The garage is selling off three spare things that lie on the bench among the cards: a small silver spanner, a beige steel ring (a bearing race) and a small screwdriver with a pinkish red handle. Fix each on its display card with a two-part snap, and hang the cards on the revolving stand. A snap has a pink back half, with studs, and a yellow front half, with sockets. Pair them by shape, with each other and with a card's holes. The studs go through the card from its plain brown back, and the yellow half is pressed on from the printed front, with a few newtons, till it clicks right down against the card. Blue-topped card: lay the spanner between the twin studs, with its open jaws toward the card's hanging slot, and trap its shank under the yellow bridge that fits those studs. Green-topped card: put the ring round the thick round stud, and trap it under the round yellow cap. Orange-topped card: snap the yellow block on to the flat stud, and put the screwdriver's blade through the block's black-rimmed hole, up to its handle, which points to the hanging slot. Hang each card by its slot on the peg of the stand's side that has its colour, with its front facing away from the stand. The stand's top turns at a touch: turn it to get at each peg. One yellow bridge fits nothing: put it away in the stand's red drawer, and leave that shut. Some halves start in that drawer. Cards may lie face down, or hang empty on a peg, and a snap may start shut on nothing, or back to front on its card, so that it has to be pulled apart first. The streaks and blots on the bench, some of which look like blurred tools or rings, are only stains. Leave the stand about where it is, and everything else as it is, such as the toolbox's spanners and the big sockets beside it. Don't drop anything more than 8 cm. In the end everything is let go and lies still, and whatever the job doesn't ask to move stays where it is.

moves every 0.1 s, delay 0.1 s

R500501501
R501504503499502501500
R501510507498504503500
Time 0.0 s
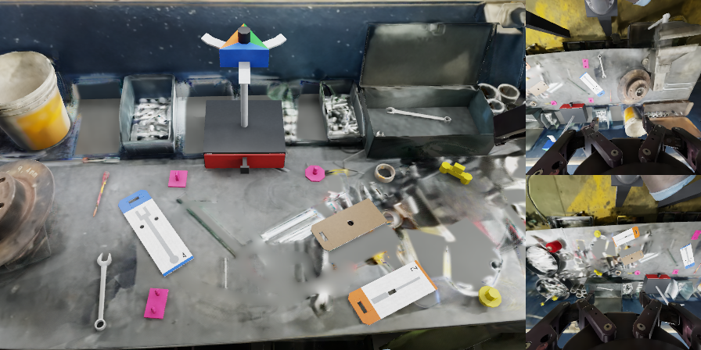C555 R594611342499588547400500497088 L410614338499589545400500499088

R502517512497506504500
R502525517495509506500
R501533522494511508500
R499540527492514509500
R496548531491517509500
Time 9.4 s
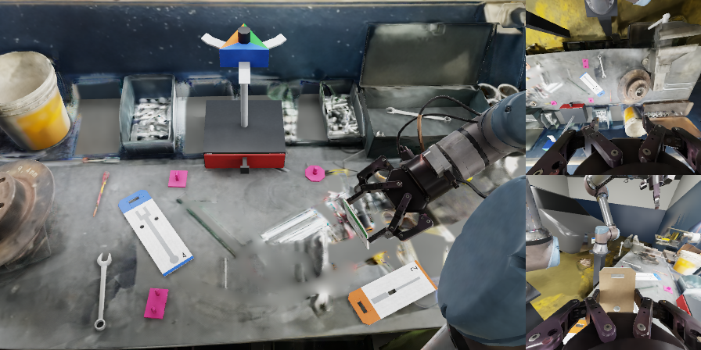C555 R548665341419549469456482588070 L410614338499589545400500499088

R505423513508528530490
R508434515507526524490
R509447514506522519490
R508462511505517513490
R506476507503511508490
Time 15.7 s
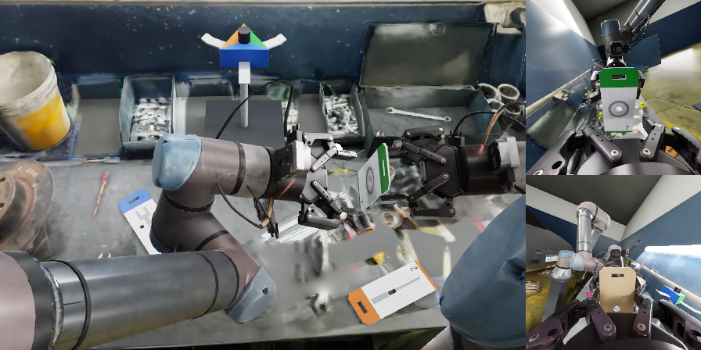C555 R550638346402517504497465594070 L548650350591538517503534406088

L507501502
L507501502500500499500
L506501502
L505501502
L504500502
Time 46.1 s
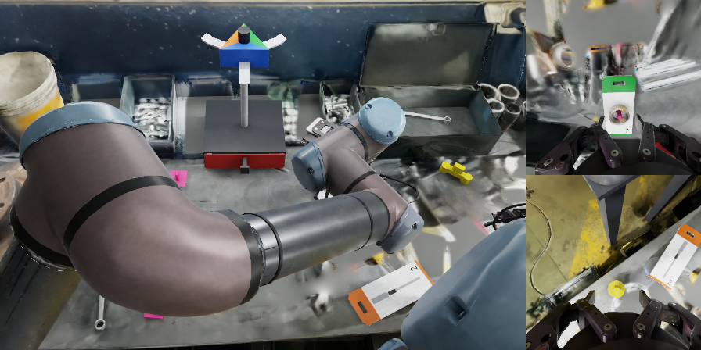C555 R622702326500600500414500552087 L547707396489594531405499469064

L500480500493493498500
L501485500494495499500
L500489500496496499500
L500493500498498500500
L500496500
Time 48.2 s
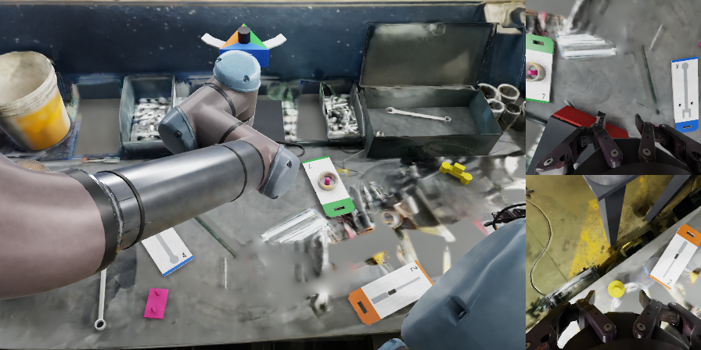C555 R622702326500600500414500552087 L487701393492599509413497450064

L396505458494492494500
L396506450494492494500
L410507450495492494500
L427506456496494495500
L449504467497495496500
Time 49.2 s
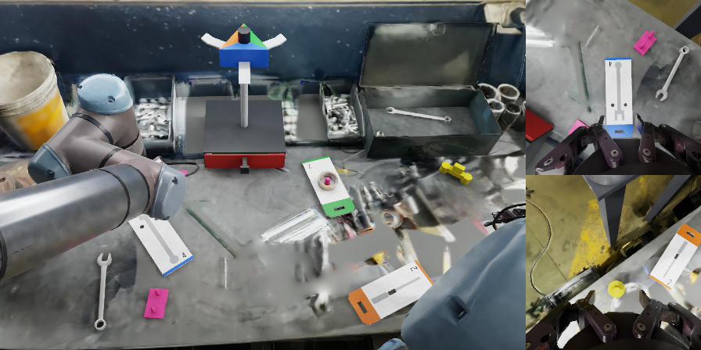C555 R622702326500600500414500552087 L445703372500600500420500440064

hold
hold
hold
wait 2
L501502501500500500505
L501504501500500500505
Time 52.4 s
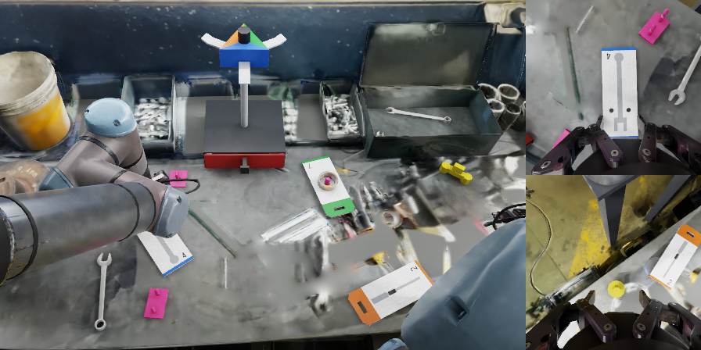C555 R622702326500600500414500552087 L445716372500600500420500440070

L500497500500500500493
L500495500500500500493
L500490500500500500462
L500485500
L500483501
L500484501
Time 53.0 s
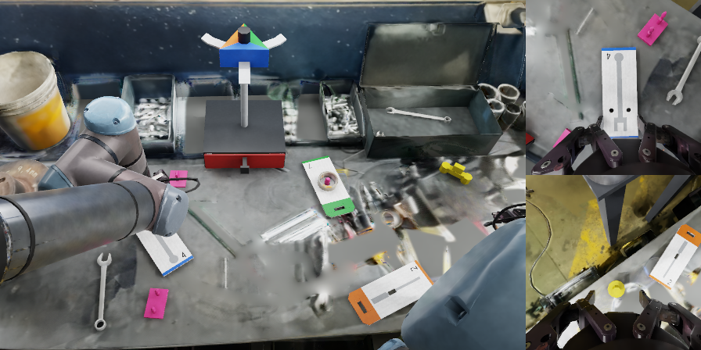C555 R622702326500600500414500552087 L445714372500600500420500440070

L500488501
L500491501
L500494501
L500496501
L500497501
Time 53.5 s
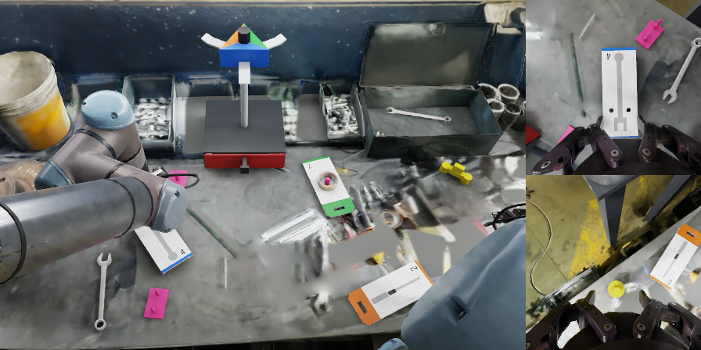C555 R622702326500600500414500552087 L445711372500600500420500440070

L500497501
L500498501
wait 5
L501500499
L503499495500496500490
L505498489500491500490
L508496482500485500490
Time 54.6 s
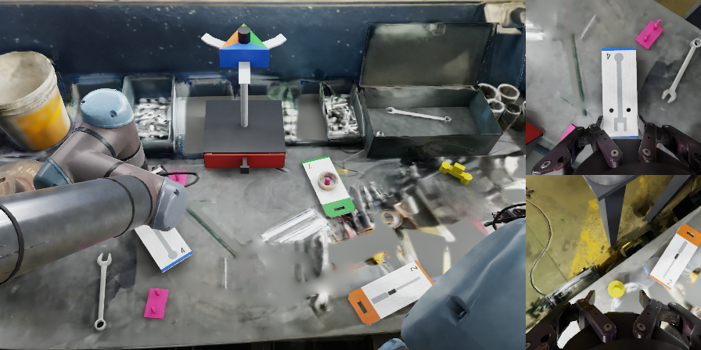C555 R622702326500600500414500552087 L445710372500600500421500439070

L511495475500479500490
L513493469500474500490
L514493464500469500490
L515493459500466500490
L514493457500464500490
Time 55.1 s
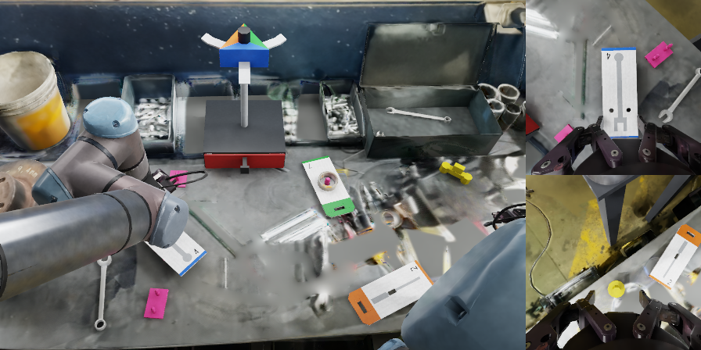C555 R622702326500600500414500552087 L448709365500600500436500423070

L513494455500463500490
L511495456500463500490
L510496457499464500490
L508497461499467500490
L506498465499471500490
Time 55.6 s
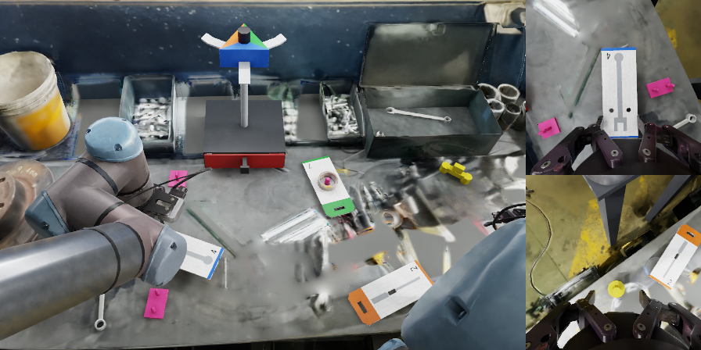C555 R622702326500600500414500552087 L452707352500600500469500405070

L504499471500476500490
L503500478500482500490
L502500485500488500490
L501500492500493500490
L501500495500497500490
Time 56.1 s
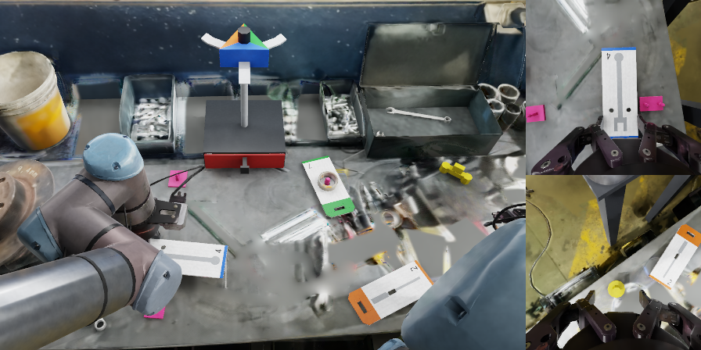C555 R622702326500600500414500552087 L454706344500600500492500400070

L500500498
hold
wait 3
L500501498
L500501495
L499501490
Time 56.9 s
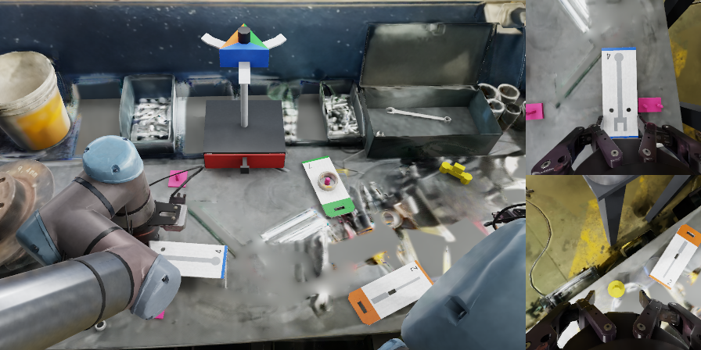C555 R622702326500600500414500552087 L454706343500600500494500400070

L499500485
L499500481
L498501479
L498501478
L498501477
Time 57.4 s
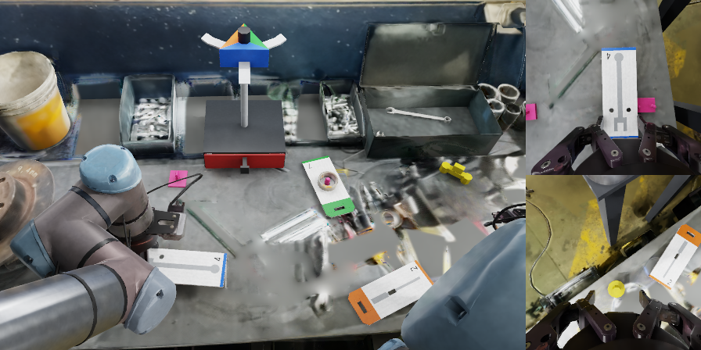C555 R622702326500600500414500552087 L454706338500600500494500400070

L498501476
L498501476
L498501476
L498501476
L498501476
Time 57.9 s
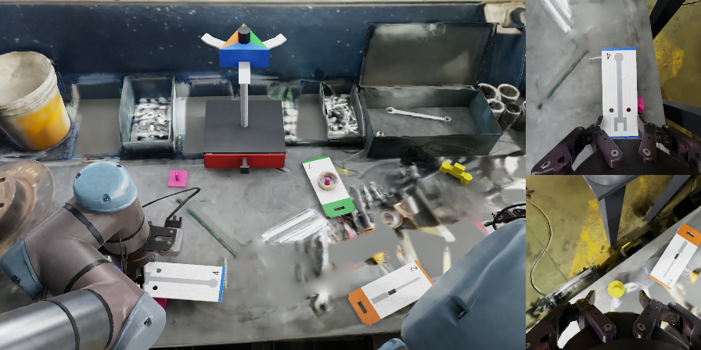C555 R622702326500600500414500552087 L453707331500600500494500400070

L498501477
L498502480
L498504483
L498506488
L499508493
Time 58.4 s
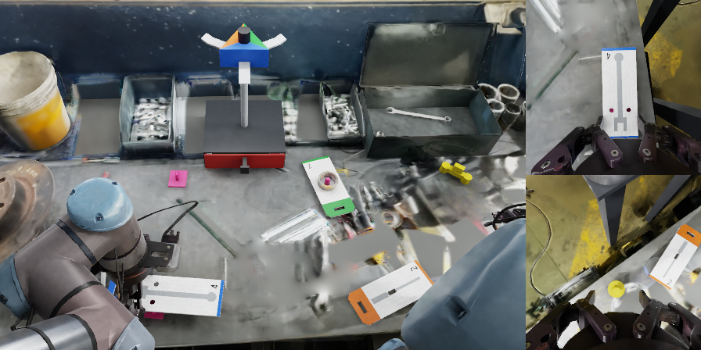C555 R622702326500600500414500552087 L453707325500600500494500400070

L500509497
L500509499
L500510499
L500511500
L500512500
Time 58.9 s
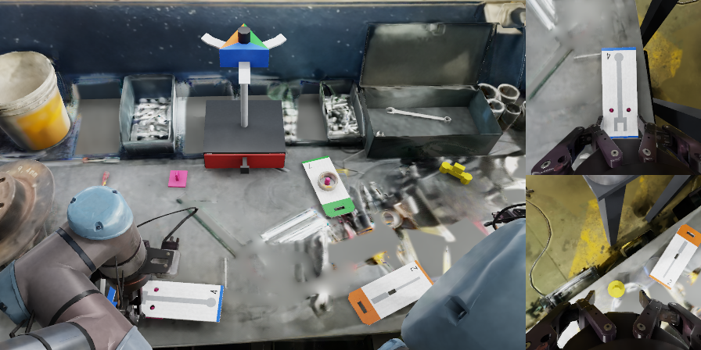C555 R622702326500600500414500552087 L453710323500600500494500400070

L500514500
L503513502
L505512503
L509509506
L511506507
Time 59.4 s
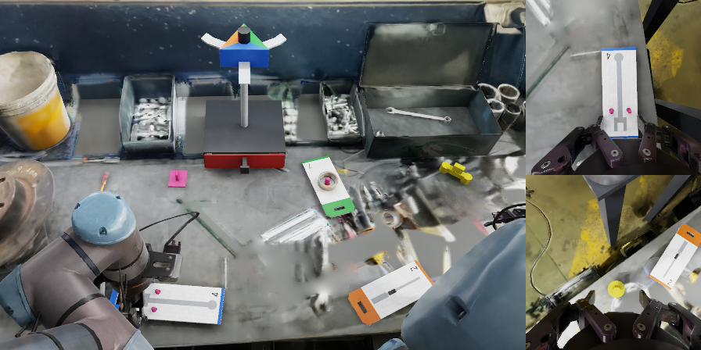C555 R622702326500600500414500552087 L453713324500600500494500400070

L511503508
L511501508
L511501508
L508500506500500500518
L506500504500500500518
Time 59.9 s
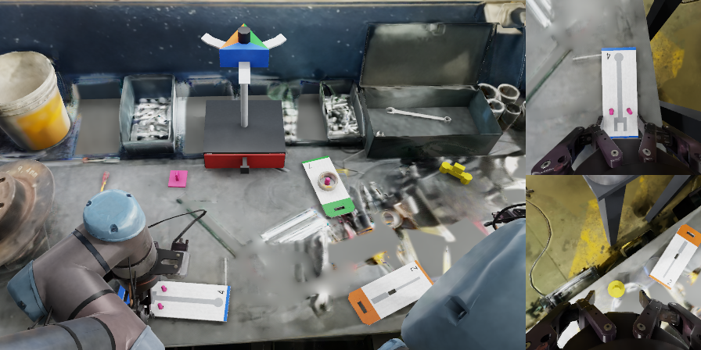C555 R622702326500600500414500552087 L456715326500600500494500400070

L504500503500500500518
L502500502500500500518
L501498501500500500514
L501496501
L501491501
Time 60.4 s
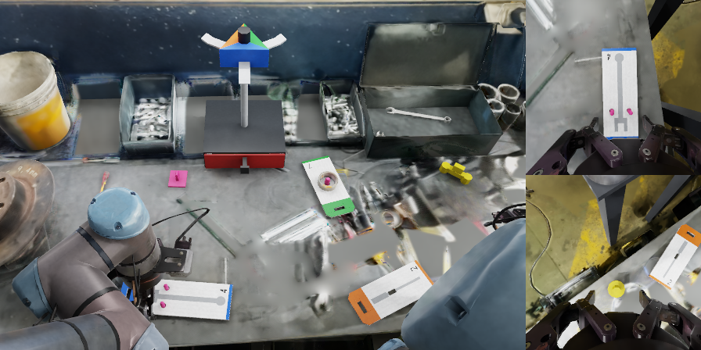C555 R622702326500600500414500552087 L457715326500600500494500400087

L500487500
L500483500
L500480500
L500482500
L500484501
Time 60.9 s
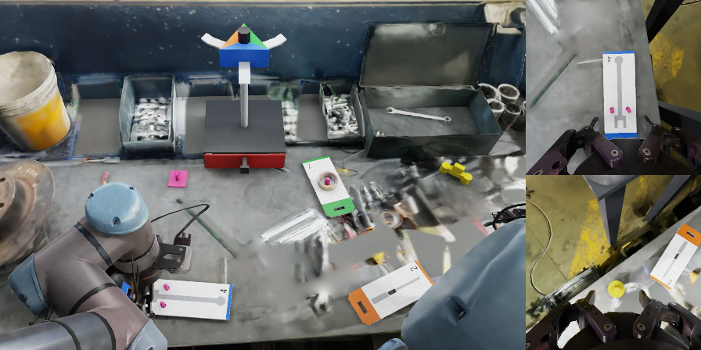C555 R622702326500600500414500552087 L457711326500600500494500400087

L500488501500509500500
L500492501500518500500
L500495500500535500500
L500498500500549500500
L500499500500560500500
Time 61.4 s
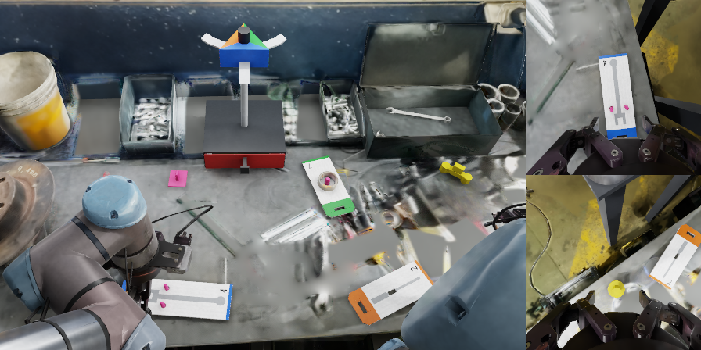C555 R622702326500600500414500552087 L457708327500600500480500402087

L500499500500567500500
L500499501500570500500
L500499501500572500500
L500499501500572500500
L500499501500573500500
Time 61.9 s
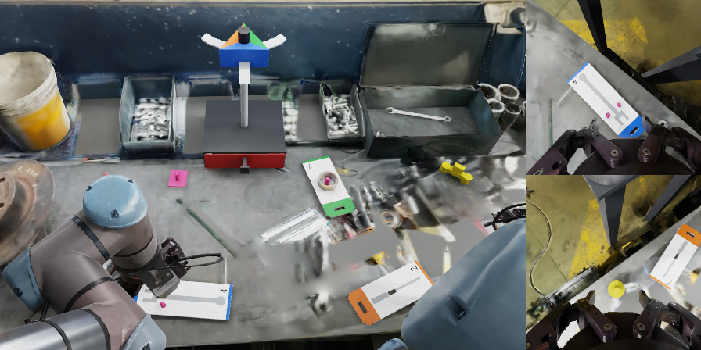C555 R622702326500600500414500552087 L457707326500600500423500436087

L500500500500567500500
L500500500500561500500
L500500500500548500500
L500500500500537500500
L500500500500524500500
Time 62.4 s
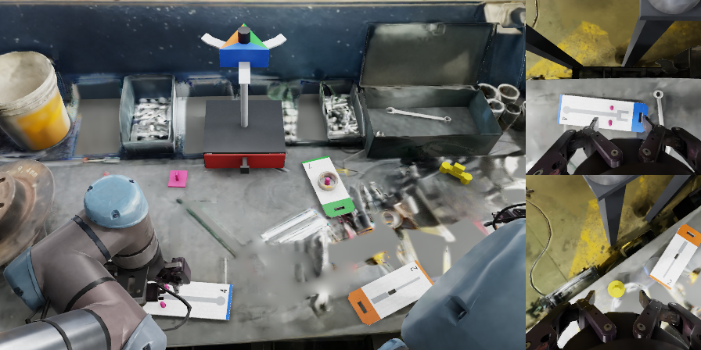C555 R622702326500600500414500552087 L458707327500600500400500498087

L500500500500515500500
L500500500500508500500
L500500500500504500500
L499500500
L499500500
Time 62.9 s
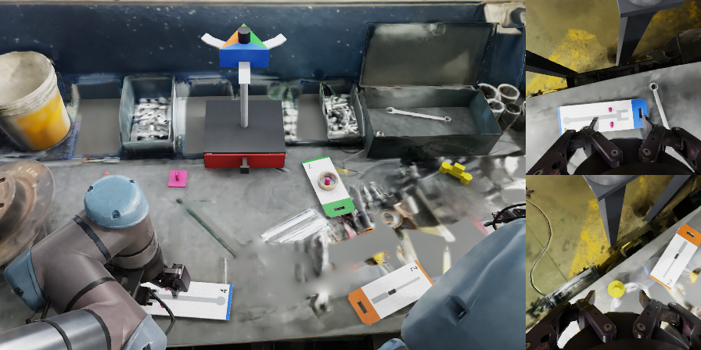C555 R622702326500600500414500552087 L458707326500600500401500514087

L499500500
L483500505500495500500
L447500514500483500500
L411500517500471500500
L402500516500468500500
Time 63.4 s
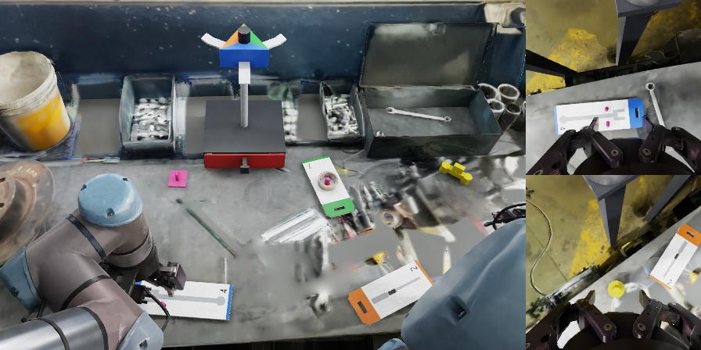C555 R622702326500600500414500552087 L453707328500600500401500510087

L421500510500474500500
L447500505500482500500
L470500501500490500500
L485500500500495500500
L493500500
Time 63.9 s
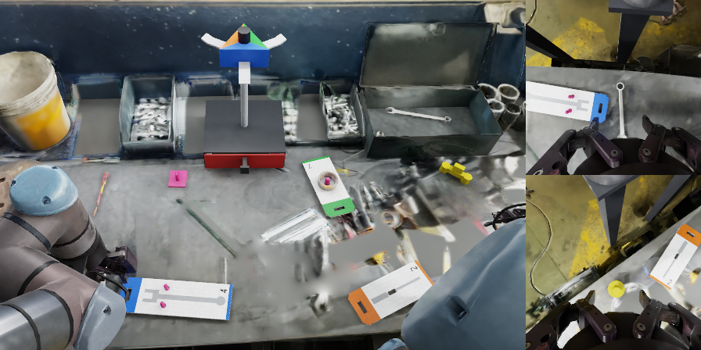C555 R622702326500600500414500552087 L432707330500600500401500487087

L497500500
hold
hold
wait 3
L501502500500500500492
L501503500500500500492
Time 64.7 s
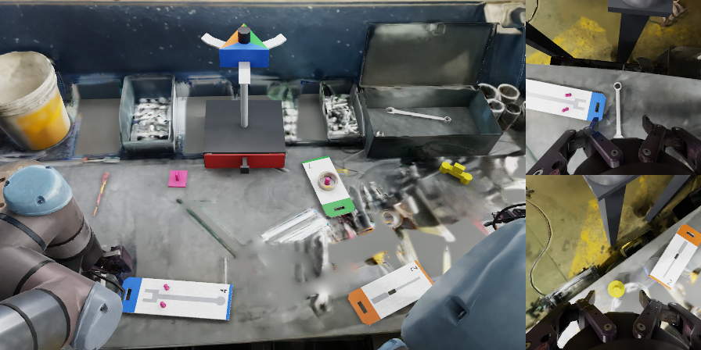C555 R622702326500600500414500552087 L431707330500600500401500485087

L501507500500500500469
L501511500500500500470
L501513500500500500460
L501514500500500500460
L501513500500500500469
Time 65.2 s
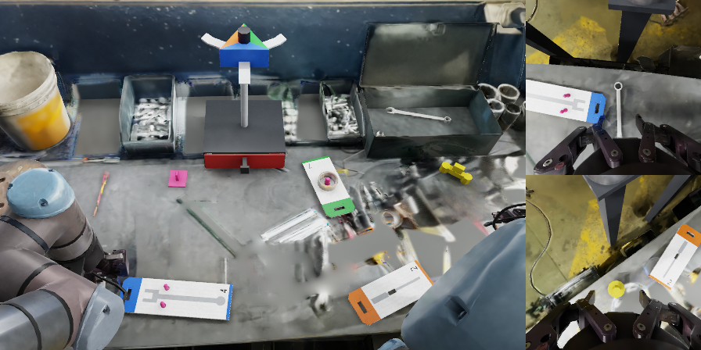C555 R622702326500600500414500552087 L431709330500600500401500485061

L500512500500500500470
L500512500500500500483
L500509500500500500487
L500507500500500500492
L500506500
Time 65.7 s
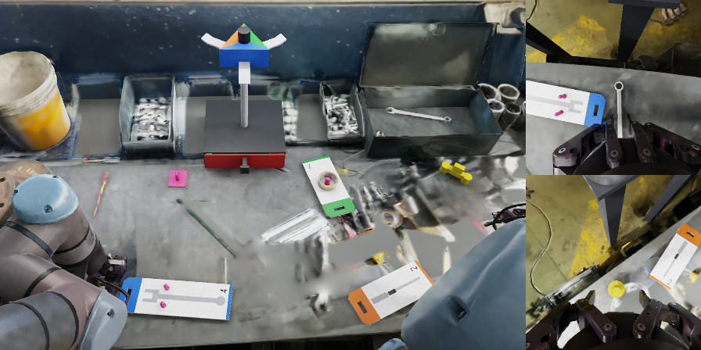C555 R622702326500600500414500552087 L431713330500600500401500485027

L500504500
L500503500
hold
hold
L500500500500500500474
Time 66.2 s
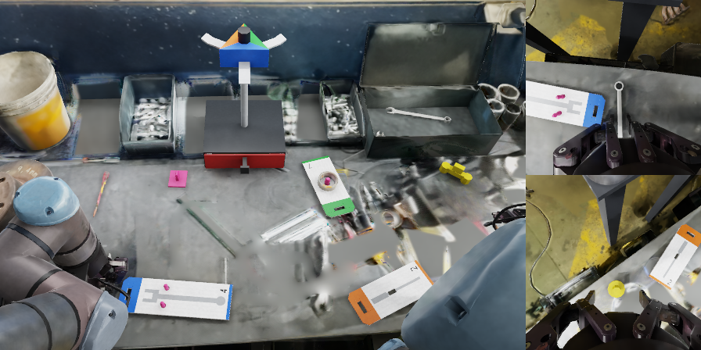C555 R622702326500600500414500552087 L431714330500600500401500485026

L500500500500500500474
L500500500500500500474
hold
L500500500500500500488
L500500500500500500489
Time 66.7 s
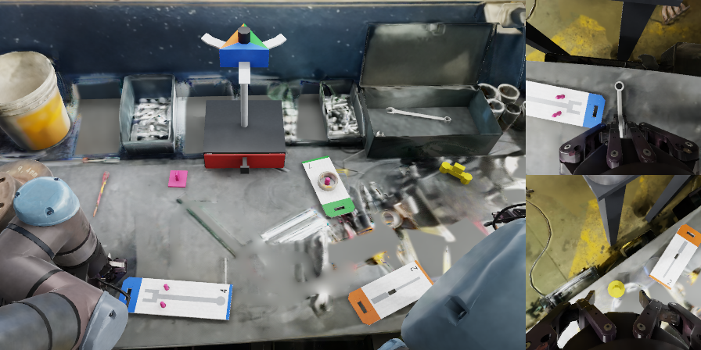C555 R622702326500600500414500552087 L431714330500600500401500485011

L500497500500500500489
L500495500500500500489
L500490500
L500485501
L501484501
L501485501
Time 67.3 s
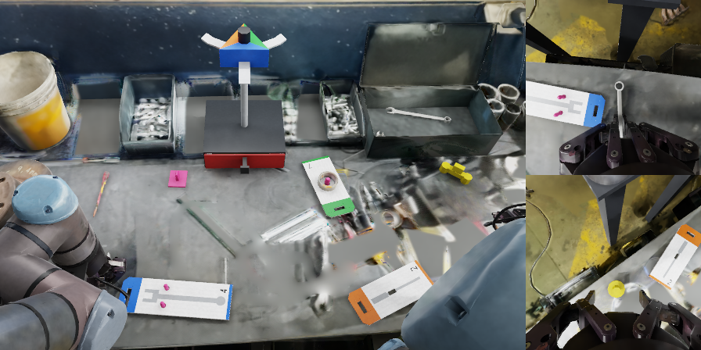C555 R622702326500600500414500552087 L431712330500600499401500485011

L500489501
L500492501
L500495501
L500497501
L500498501
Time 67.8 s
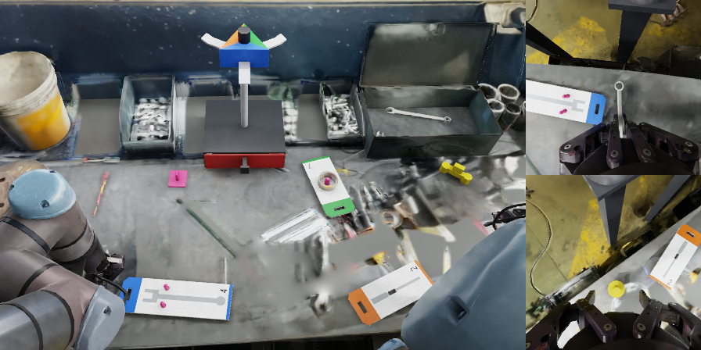C555 R622702326500600500414500552087 L431710330500600499401500485011

hold
hold
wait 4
R500502500500500500489
R500504501500500500489
R500508501500500500463
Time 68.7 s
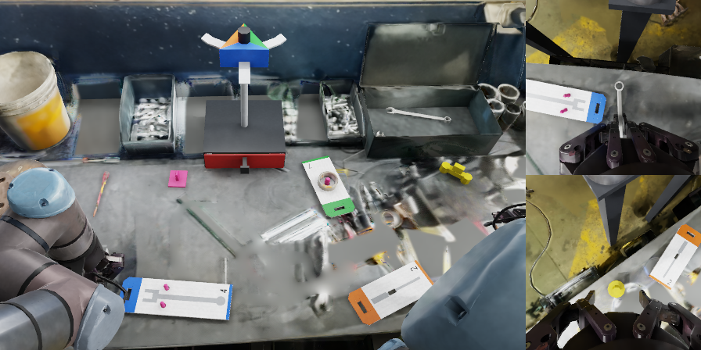C555 R622702326500600500414500552087 L431709330500600500401500485011

R500512501500500500463
R500512500500500500471
R500513500500501500460
R500513500500501500472
R500512500500501500486
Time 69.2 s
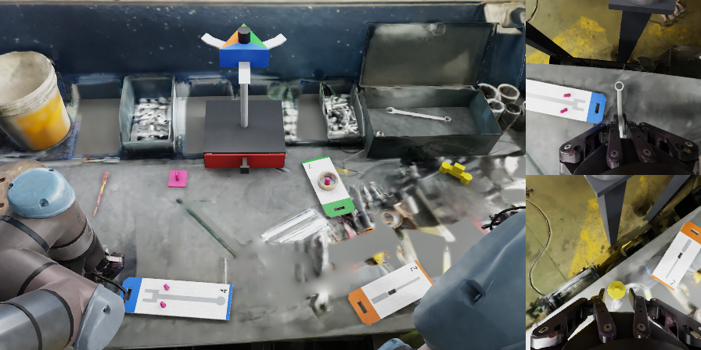C555 R622705326500600500415500552050 L431709330500600500401500485011

R500510500500500500486
R499508500
R499506500
R499504500
R499502500
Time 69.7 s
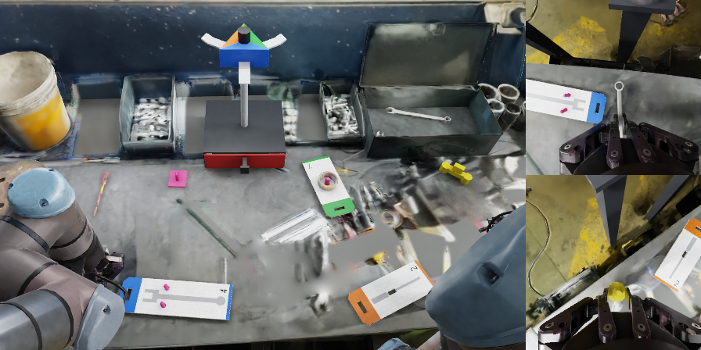C555 R622708326500600500415500552037 L431709330500600500401500485011

hold
R500501500500500500463
R500500500500500500463
R500500500500500500463
hold
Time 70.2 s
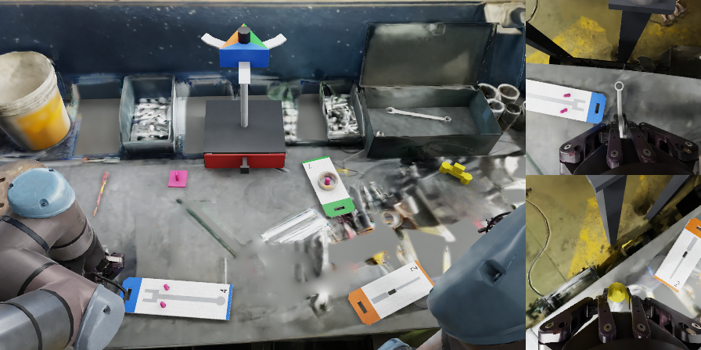C555 R622708326500600500415500552031 L431709330500600500401500485011

R500500500500500500475
R500500500500500500480
R500498500500500500480
R500495500500500500480
R500490500
R500485500
R501484501
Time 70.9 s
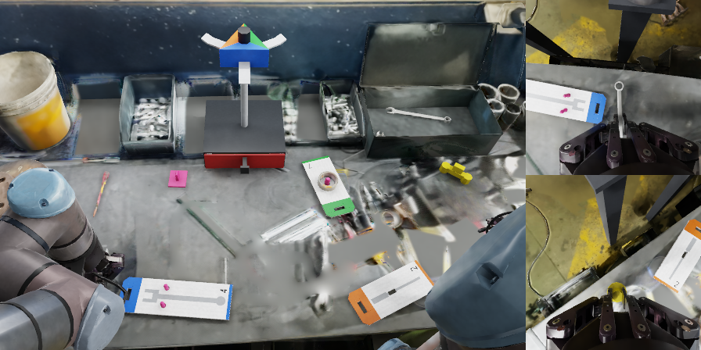C555 R622707326500600500415500552021 L431709330500600500401500485011

R501485501
R501489501
R501492501
R501495500
R501497500
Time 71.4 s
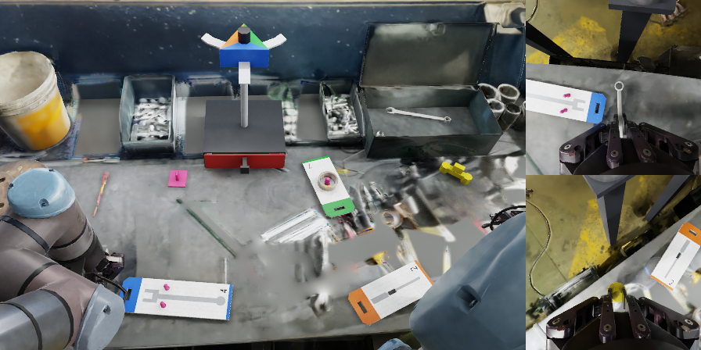C555 R622704326500600500415500552021 L431709330500600500401500485011

R501498500
R501498501
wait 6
R499499505500499500490
R495496520500494500490
R488492543500487500490
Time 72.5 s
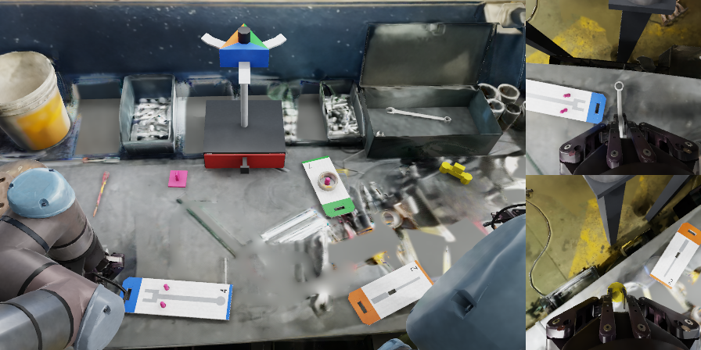C555 R622703327500600500415500552021 L431709330500600500401500485011

R476488571500478500490
R458486598500470500490
R435485620500464500490
R442489598500470500490
R421492606500467500490
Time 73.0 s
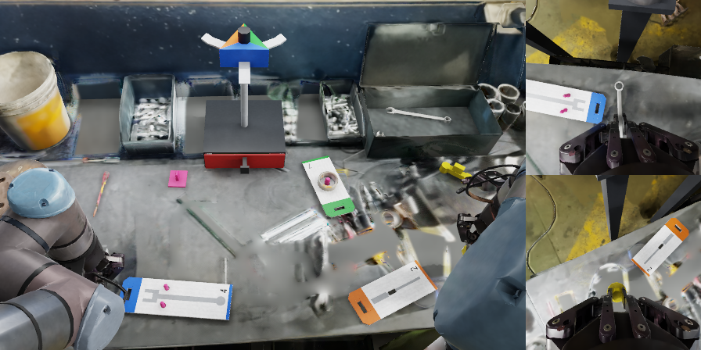C555 R613699349500600500405500531021 L431709330500600500401500485011

R398496609500465500490
R414498586500472500490
R392501588499469500490
R417502561499478500490
R400505562499475500490
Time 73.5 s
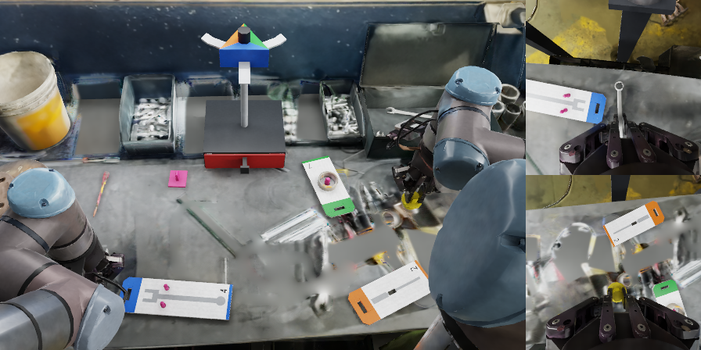C555 R587697377500600500400500499021 L431709330500600500401500485011

R390507557500475500490
R410507544500480500490
R411508537500481500490
R429507526500485500490
R450505517500490500490
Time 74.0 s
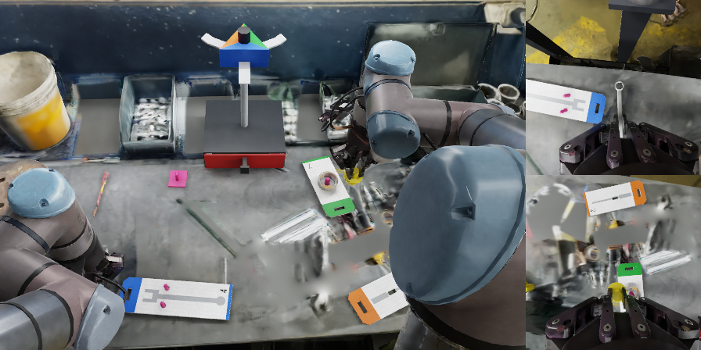C555 R558699392500600500403500476021 L431709330500600500401500485011

R468504510500493500490
R483503505499496500490
R491502502
R496502501
R498502500
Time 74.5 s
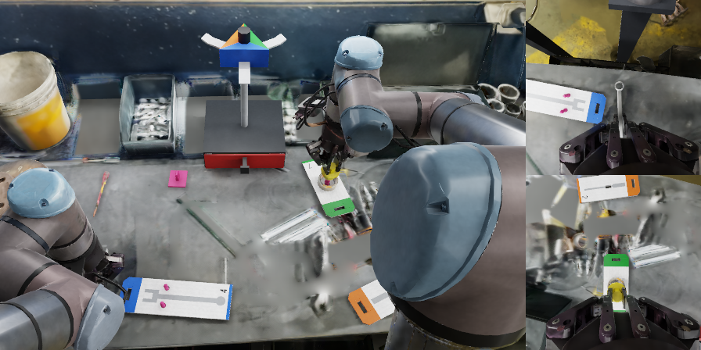C555 R548699395500600500405500469021 L431709330500600500401500485011

hold
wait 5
R502502500
R502505499
R502505499
R502508499
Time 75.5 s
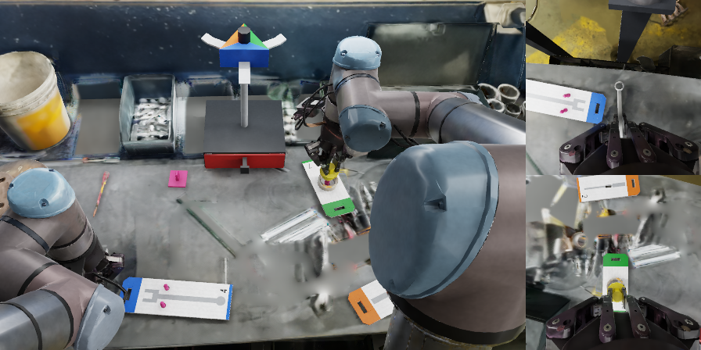C555 R548700395500600499405500469021 L431709330500600500401500485011

R501508499
R501508500
R500508500
R500508500
R500508500
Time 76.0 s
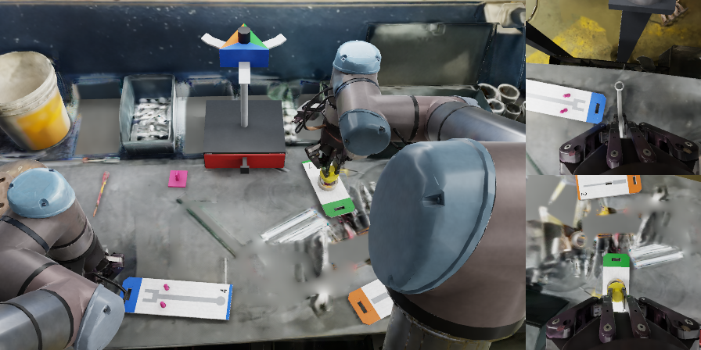C555 R548702395500600499405500469021 L431709330500600500401500485011

R500506499
R500506499
R500506499
R500506500
R500505500
